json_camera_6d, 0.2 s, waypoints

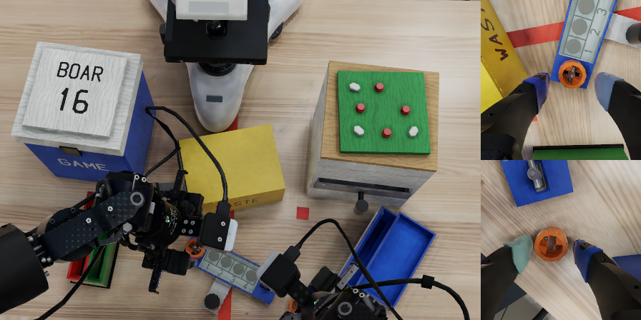R 86 214 867, -20 16 97, 65 -72 25, 39. L -66 122 859, 34 37 86, -21 92 -32, 42. Camera 903, 0 -33 -94
{"right": {"position": [0.086, 0.214, 0.867], "rotation": [-0.732, -0.680, -0.045, 0.650, -0.717, 0.253], "gripper": 0.039}, "left": {"position": [-0.066, 0.122, 0.859], "rotation": [0.917, 0.071, -0.393, -0.208, 0.925, -0.318], "gripper": 0.042}}

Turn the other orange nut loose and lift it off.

{"right": {"position": [0.086, 0.214, 0.867], "rotation": [-0.732, -0.680, -0.045, 0.650, -0.717, 0.253], "gripper": 0.040}, "left": {"position": [-0.066, 0.122, 0.859], "rotation": [0.917, 0.072, -0.393, -0.209, 0.925, -0.318], "gripper": 0.040}}
